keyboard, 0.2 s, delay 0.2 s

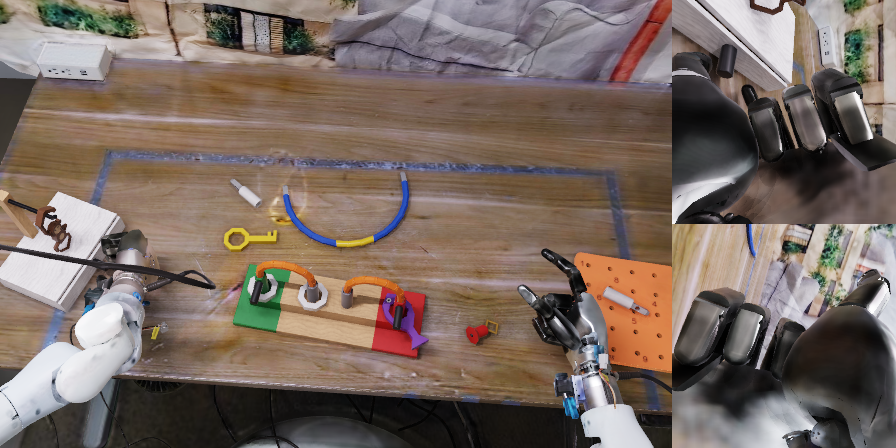R 307 938 464, -75 -22 62, -52 -38 -77, 94, tips -13 -112 245, -14 -225 244, 9 -146 145, 33 -145 138, 48 -147 128. L -414 1070 553, -80 50 34, 39 0 92, 40, tips -39 145 233, -39 195 233, -13 155 133, 7 158 128, 24 168 121. Camera 1105, 0 86 52, 100 0 0

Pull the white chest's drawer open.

L> a4 f2 w2 x1
